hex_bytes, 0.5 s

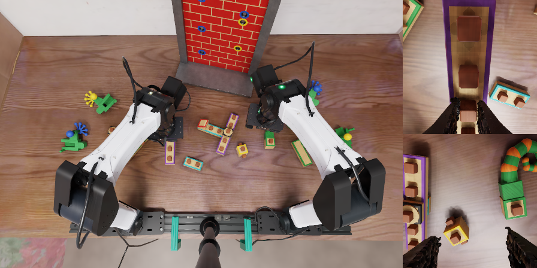R 178 742 297, -1 99 10, 98 3 -20, 53. L -109 751 260, 0 100 2, 100 0 2, 13. Camera 873, -1 94 34, 100 1 0

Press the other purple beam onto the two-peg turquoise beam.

7F87FC80D8008008006C66019618987F0807AECFFF
